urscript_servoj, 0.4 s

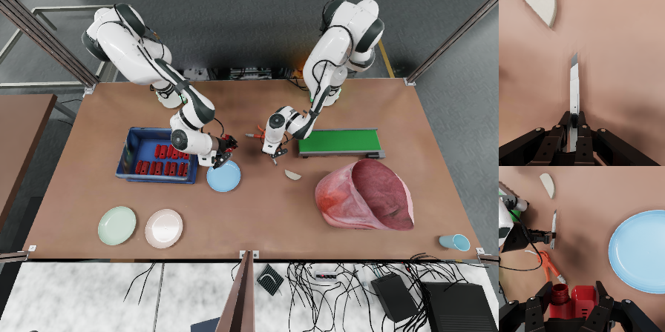R joints 6 26 31 -102 19 123 -11, 472 -79 211, -27 39 -88, 51 -72 -48, 64. L joints -39 27 -5 -122 4 148 -70, 409 140 31, -1 1 -100, 40 -92 -2, 14. Camera 869 24 1056, -34 -1 -94, 0 100 -2
servoj([0.0990, 0.4480, 0.5455, -1.7832, 0.3383, 2.1412, -0.1946]) # right
rq_move(72) # right
servoj([-0.6812, 0.4758, -0.0852, -2.1265, 0.0723, 2.5817, -1.2269]) # left
rq_move(215) # left

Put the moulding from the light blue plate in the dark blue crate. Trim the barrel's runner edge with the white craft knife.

rq_move(186) # right
servoj([-0.6839, 0.5264, -0.0859, -2.0824, 0.0673, 2.6041, -1.2405]) # left
rq_move(255) # left
